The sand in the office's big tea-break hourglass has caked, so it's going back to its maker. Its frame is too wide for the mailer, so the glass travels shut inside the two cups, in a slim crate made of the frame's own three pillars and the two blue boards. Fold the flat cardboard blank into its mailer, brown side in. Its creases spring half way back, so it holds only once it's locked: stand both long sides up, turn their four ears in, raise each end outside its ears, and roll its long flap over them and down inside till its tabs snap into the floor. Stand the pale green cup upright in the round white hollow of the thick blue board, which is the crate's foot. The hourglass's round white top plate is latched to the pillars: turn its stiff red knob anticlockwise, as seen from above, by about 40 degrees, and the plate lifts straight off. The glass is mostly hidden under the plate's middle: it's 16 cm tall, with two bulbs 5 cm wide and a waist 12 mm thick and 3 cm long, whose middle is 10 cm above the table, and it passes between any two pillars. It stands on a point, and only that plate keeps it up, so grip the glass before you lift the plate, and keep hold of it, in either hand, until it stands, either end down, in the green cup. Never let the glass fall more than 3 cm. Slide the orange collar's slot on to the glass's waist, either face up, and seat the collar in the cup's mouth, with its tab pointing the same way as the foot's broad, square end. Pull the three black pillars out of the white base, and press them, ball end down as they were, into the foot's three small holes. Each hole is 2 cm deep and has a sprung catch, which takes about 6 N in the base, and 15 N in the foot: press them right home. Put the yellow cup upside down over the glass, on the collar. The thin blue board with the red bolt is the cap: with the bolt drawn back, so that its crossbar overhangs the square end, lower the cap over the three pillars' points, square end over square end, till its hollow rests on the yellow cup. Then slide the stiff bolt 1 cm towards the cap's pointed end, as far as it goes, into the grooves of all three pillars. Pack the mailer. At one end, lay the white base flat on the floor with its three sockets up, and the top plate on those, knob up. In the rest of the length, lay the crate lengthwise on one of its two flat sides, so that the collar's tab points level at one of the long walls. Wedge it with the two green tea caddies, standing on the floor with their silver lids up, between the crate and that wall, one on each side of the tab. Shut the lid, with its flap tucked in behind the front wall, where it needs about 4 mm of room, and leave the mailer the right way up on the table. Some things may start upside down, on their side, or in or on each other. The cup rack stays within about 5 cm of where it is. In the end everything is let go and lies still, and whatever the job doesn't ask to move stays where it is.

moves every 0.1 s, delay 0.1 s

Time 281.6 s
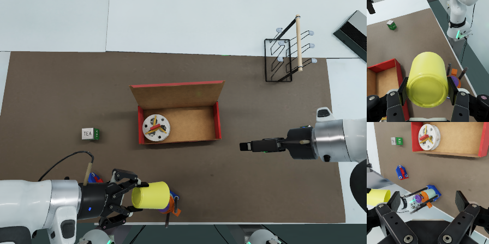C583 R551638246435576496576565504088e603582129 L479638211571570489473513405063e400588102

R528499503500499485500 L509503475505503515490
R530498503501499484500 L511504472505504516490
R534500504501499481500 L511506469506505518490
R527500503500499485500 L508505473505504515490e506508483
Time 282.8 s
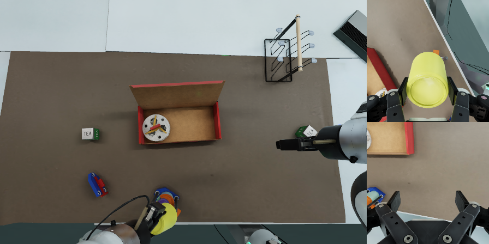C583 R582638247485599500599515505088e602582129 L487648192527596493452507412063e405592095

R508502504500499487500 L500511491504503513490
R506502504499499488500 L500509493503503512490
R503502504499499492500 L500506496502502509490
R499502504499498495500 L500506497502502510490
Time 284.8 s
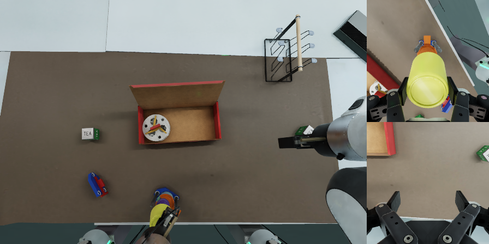C583 R585639249500600499600500507088e601582132 L487654189499600499444499417063e411591098

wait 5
L499503499
L500507499
L499509500
L499511500
L499512501
L499513502
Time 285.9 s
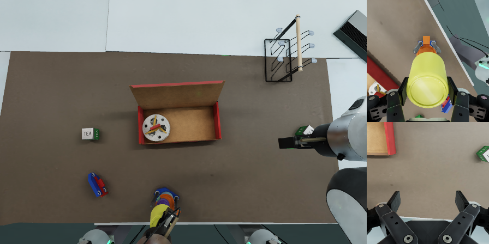C583 R585638249500600500600500507088e601582132 L487655189498600499444498417063e411591097

L500513503
L500513503
L500514503
L501515503
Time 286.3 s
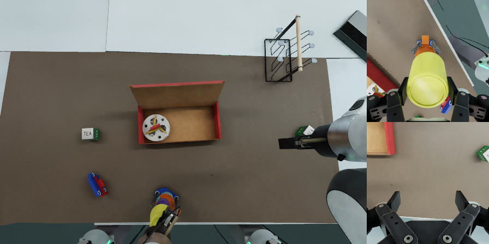C583 R585639248500600500600500507088e601582131 L487657188498600499444498417063e411591097

L501517503
L501520503
L501524503501500497490
L502527503501500497490
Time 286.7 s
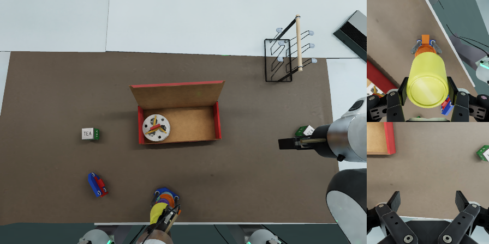C583 R585639248500600499600500507088e601582131 L486661189497600499444498417063e411591097

L502528502501500497490
L503528500500500497490
L504526499500500496490
L504525499499500496490
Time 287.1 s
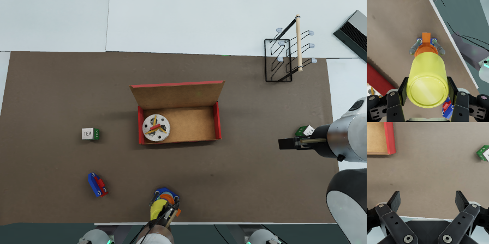C583 R585639248500600499600500507088e601582131 L486667190496600501444498417063e412591097

L505524499499500496490
L504525499499500496490
L504526499499500495490
L504526499499500495490
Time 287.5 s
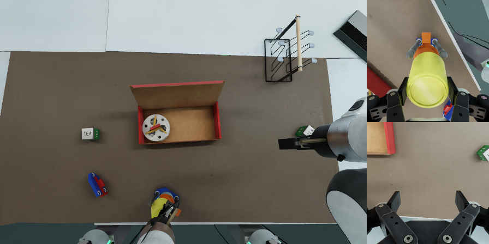C583 R585639248500600499600500507088e601582131 L486672190496600501444499417063e412592097

L504527499498500495490e496497506
L504527499498500496490e496496507
L504522498498500496490
L504522498498500496490
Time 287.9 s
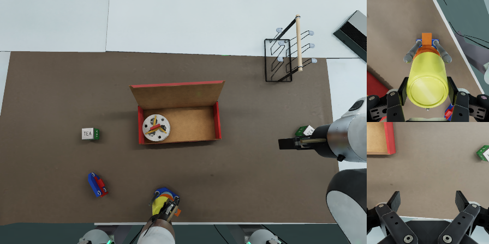C583 R585639248500600499600500507088e601582131 L486677190496600501444499417063e412591098

L504520498499500496490
L504518498499500496490
L503517498499500496490
L503517497499499496490
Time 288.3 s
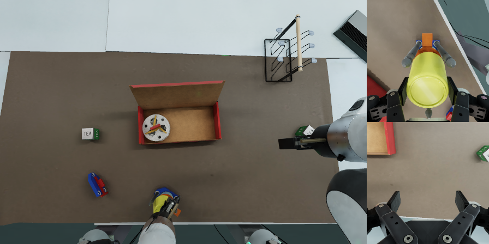C583 R585639248500600500600500507088e601582131 L486680190497600501444499417063e412591099

L503516497499499496490
L503516497499499496490
L503515497499499496490
L503515497498499496490
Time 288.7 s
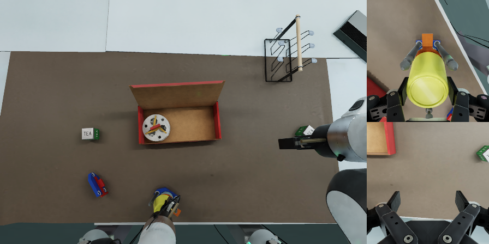C583 R585639248500600500600500507088e601582131 L486682190497600502444499417063e412591099

L503514497498499496490
L503514497498499496490
L503513497498499496490
L503512497499499496490
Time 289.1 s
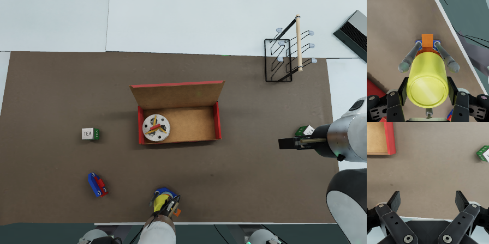C583 R585639248500600500600500507088e601582131 L486683190497600501444499417063e413591099

L503511497499499496490
L503510497499499496490
L503509497499499496490
L503509497499499496490
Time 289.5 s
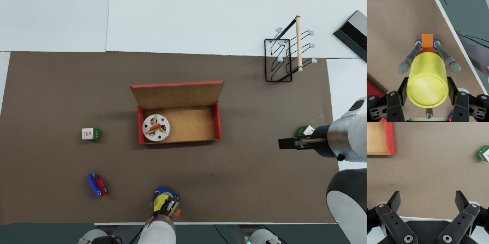C583 R585639248500600500600500507088e601582131 L486684190497600501444499417063e413590100

L502508497499500497490
L502505497
L501502498
hold
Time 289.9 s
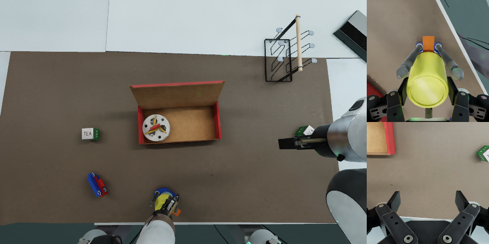C583 R585639248500600500600500507088e601582131 L487686190499600501445501417063e412590099

hold
hold
hold
hold
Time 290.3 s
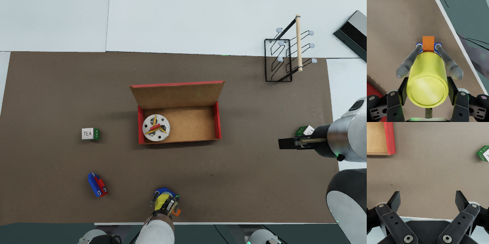C583 R585639248500600500600500507088e601582131 L487686190500600501444501417063e412590100

hold
hold
hold
L500501499499500500518
L500501499499500500518
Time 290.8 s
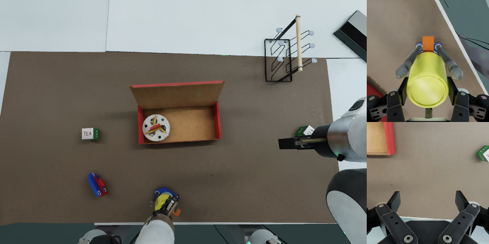C583 R585639248500600500600500507088e601582131 L487686190500600501444501417063e412590100

L500501499499500500518
L500500500499499500512
L500496503
L500494504
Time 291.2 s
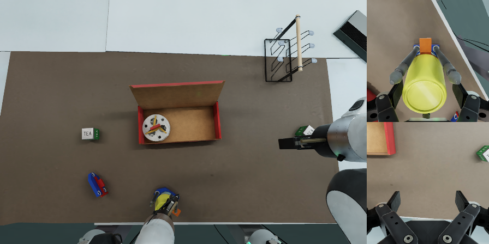C583 R585639248500600500600500507088e601582131 L487687188500600498444499417080e412590101

L500494504
L501494503
L501494503
L500495502
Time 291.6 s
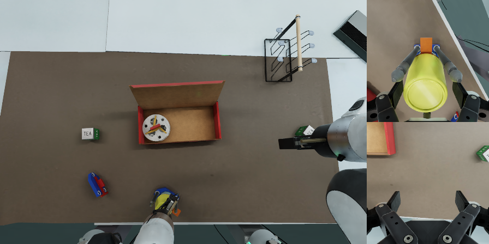C583 R585639248500600500600500507088e601582131 L487687189500600499444499417080e412590101

L499497502
R487505497497504502474 L498486501
R474510494494507504474 L497475501
R461515492492510505475 L497465501
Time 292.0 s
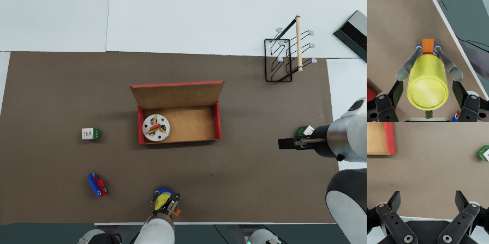C583 R583639248499600499600501505070e600582132 L488684189501600498444499417080e412590101

R454519491491510504492 L496459501
R451520491490510504500 L494458500503500502500
R464515494492508502500 L492470500504500503500
R464515494492508502500 L483473503504495504508
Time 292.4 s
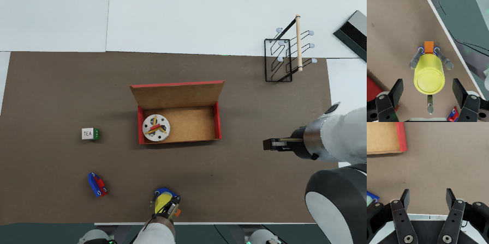C583 R571645245495600493600505498062e600582133 L490673189503600497444499417080e411590100

R462515493491508503500 L474474506503490504508
R455516492491509504500 L467471510502485504508
R465513494492507503500 L471478510503488504500
R464513494492507503500 L467482511503487504500
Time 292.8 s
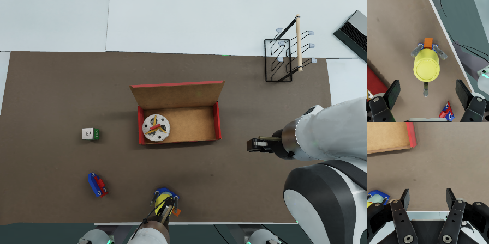C583 R561649243492599488599507491062e599583136 L485665190504600496454498411088e410591097

R461514494492508503500 L463485512503486505500
R455516494491509504500 L456485514502483505500e498507486
R463512496493507503500 L463489511503487505500e498506488
R461514498493507503500 L462490511503487504500
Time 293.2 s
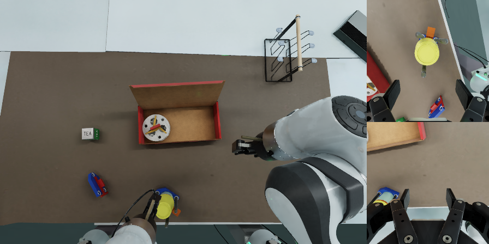C583 R551653240488598482598509485062e597583139 L477661194504600496467497406088e410592095

R458514498493508503500 L459492510502486504500
R453516497492509504500 L453493512502483505500
R462512499493508503500 L460496509502487505500
R461513499493508503500 L459497509502486505500
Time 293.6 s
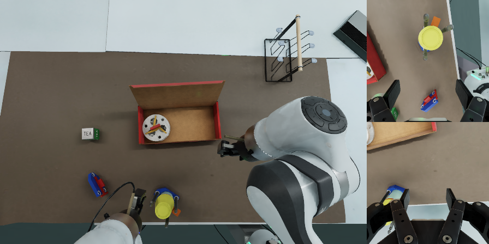C583 R540658238485596478597511479062e596584143 L468657198505600495480496402088e410592095

R458513498493508503500 L456498509502485505500
R452514497492509504500 L451498510502483505500
R461511499493507503500 L459499507503487504500
R460512499493507503500 L458500507502487504500
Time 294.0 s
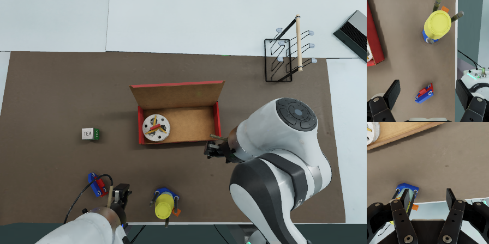C583 R530662236481595474595512472062e594585146 L459655202505600495494495400088e411593094

R457512499492508504500 L456500507502485505500
R451514497492509504500 L451500508501483505500
R460510499493507503500 L460501505502487505500
R458511499493507503500 L459501505501486505500
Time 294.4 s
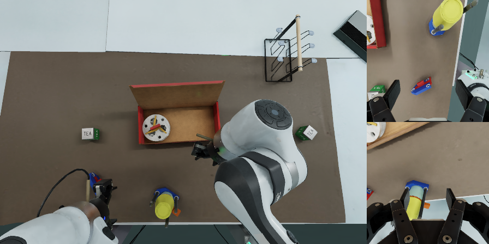C583 R520667234477593471593513466062e593586150 L450654205506600495508495400088e412593093

R455512498492508504500 L457501506501485505500e503504494
R450514497491509504500 L452501508501483505500e503503495
R460511498492507503500 L461502504501487505500
R459511498492507503500 L460502504500487504500
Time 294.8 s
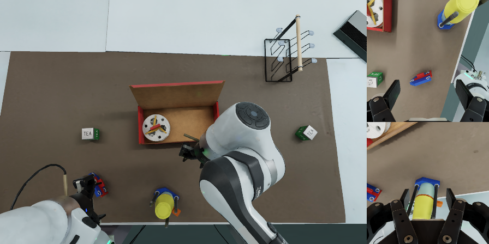C583 R510671232472591468591513460062e590587153 L440652209506600496522495403088e413593094

R455511498492507504500 L458502505500485505500
R450513497491508504500 L453502508500483505500
R459510498493507504500 L462503505500487505500
R457511498492507504500 L462503505499487504500
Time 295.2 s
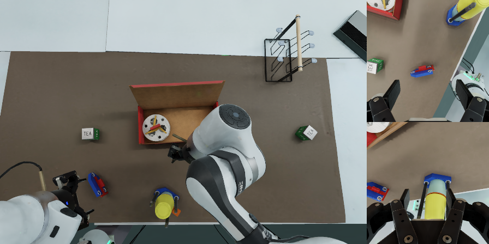C583 R499676230468588465588514454062e588589157 L431651212507600497536495407088e415593095

R455512497491508504500 L460503506499486504500
R450513495491509504500 L455503509498483504500
R459510497492507503500 L463504507498487504500
R457511497492507504500 L463504508498487504500
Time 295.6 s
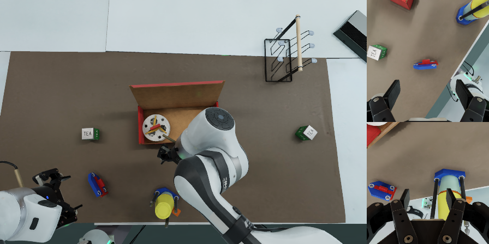C583 R489680227464586463585513448062e585591161 L421650214507600498549495413088e417593096

R454511497491507504500 L461504510497486504500
R449513496490508505500 L456504513497484504500
R458509497492507504500 L465504512497488503500
R456511497492507504500 L467503514497487503500
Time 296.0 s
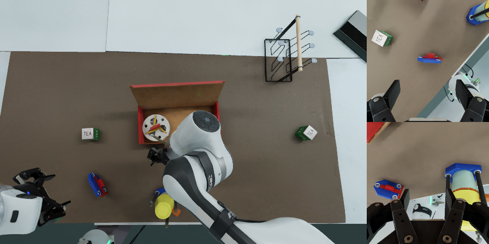C583 R479685225459583461581513443062e582594165 L411650216507600498561494421088e418592098

R454511496491508504500 L468503515497486503500
R449512494490509505500 L465502516497484504500
R458509496491507504500 L471502514497488504500
R457511496491507504500 L474503513497488504500e492491519
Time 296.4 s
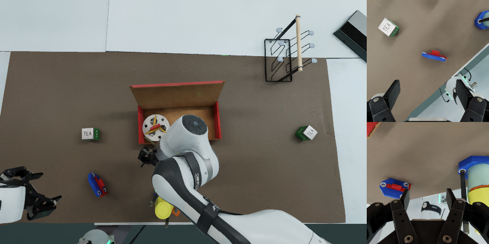C583 R469689223455579460577512438062e578598169 L404650218508600498572492431088e419591102

R454511496491507504500 L476503513497486503500e492492518
R449513495490508505500 L475503513498484503500
R457509496491507504500 L478503511498488503500
R456511495491507505500 L483504509498493504500
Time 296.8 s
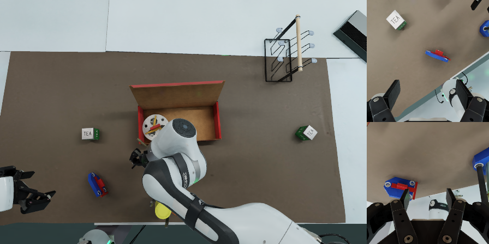C583 R459694221451576458573511433062e574602172 L400650220509600498581491442088e418590104

R454511495490508505500 L487504507498497504500
R449513494489509505500 L490504506498499504500
R458509496491507504500 L490504506498499504500
R456510495491507505500 L490504506498499504500
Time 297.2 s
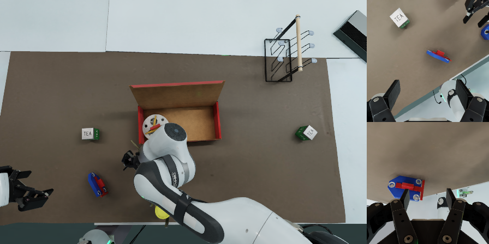C583 R449699218446573458569509428062e570606175 L399650220509600497582491444088e418589106

R454511495490508505500 L493504506499500503500
R450512493489509505500 L496503505
R458509495491507505500 L499502503
R460509495491507505500
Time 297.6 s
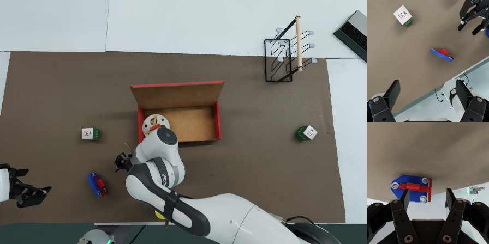C583 R439704215442569457565507424062e565611177 L397651222507600496583492444088e417588107

R463508497490508505500
R465506497490508505500
R468505498490507505500
R473502499492506504500
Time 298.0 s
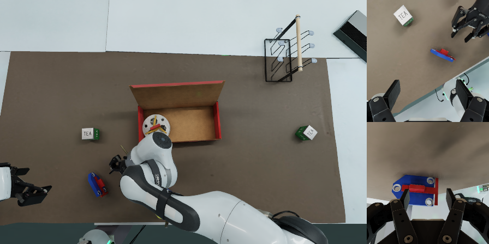C583 R432708213438566457561505421062e562615179 L397651222506600496582493444088e417588108

R476501500492506504500
R477499500492506504500
R478498500492506504500
R479499500492506504500
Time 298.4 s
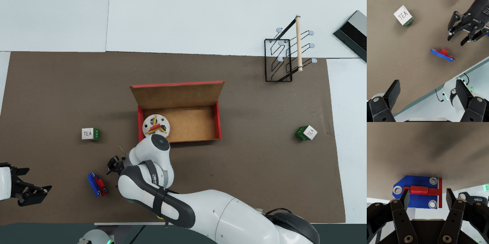C583 R429710212436564457558504418062e560618180 L397651222506600496582493444088e417588108

R479499500492506504500
R480499500492506505500
R481498500492506504500
R483497502493504504500
